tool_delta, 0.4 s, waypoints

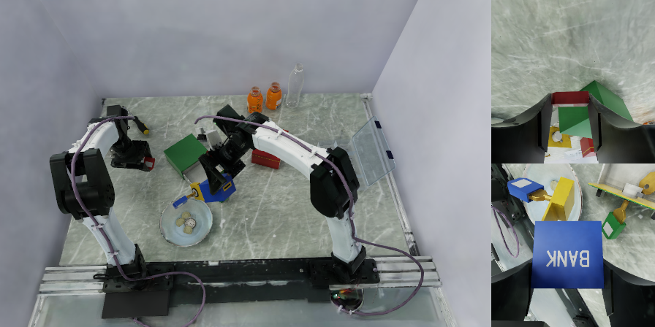R -75 798 414, -57 80 -21, 46 52 72, 74. L -343 881 538, -4 99 14, 4 -14 99, 44. Camera 952, 0 85 52, 100 0 0

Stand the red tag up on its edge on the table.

R523540476517517424459 L529499489488564537456
